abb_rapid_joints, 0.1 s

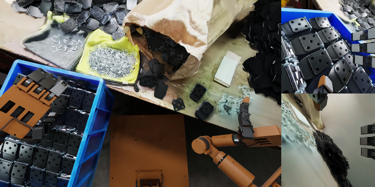R joints 99 -81 -140 -57 -113 129 150, 319 -437 103, 93 -1 -38, 2 100 1, 114, tips -129 -30 147, -227 -163 110, -205 -195 107, -177 -221 95. L joints -151 -4 29 114 -69 44 -144, 325 431 84, 2 39 -92, 98 17 9, 88, tips -132 49 137, -179 145 116, -156 178 123, -128 201 112. Camera 271 62 636, 17 -1 -98, -2 -100 1
T_ROB_R: MoveAbsJ [98.7,-81.3,-140.0,-56.5,-113.0,129.2,150.3], vmax, fine, tool0;
T_ROB_R: g_MoveTo 114.0;
T_ROB_R: Set_thumb [-128.9,-30.0,147.2];
T_ROB_R: Set_index [-227.1,-162.6,110.2];
T_ROB_R: Set_middle [-204.6,-195.5,107.3];
T_ROB_R: Set_ring [-176.6,-221.3,94.8];
T_ROB_L: MoveAbsJ [-151.1,-3.9,29.1,113.6,-69.0,44.0,-143.7], vmax, fine, tool0;
T_ROB_L: g_MoveTo 88.2;
T_ROB_L: Set_thumb [-132.0,48.8,137.0];
T_ROB_L: Set_index [-178.7,145.3,116.0];
T_ROB_L: Set_middle [-155.9,177.7,123.4];
T_ROB_L: Set_ring [-127.7,201.1,111.9];

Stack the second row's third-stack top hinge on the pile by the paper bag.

T_ROB_R: Set_index [-226.3,-162.2,110.9];
T_ROB_R: Set_middle [-203.9,-195.0,108.0];
T_ROB_R: Set_ring [-176.3,-221.1,95.2];
T_ROB_L: g_MoveTo 87.5;
T_ROB_L: Set_thumb [-131.9,48.8,137.0];
T_ROB_L: Set_index [-178.6,145.3,116.1];
T_ROB_L: Set_middle [-156.5,178.2,123.0];
T_ROB_L: Set_ring [-128.1,201.5,111.7];
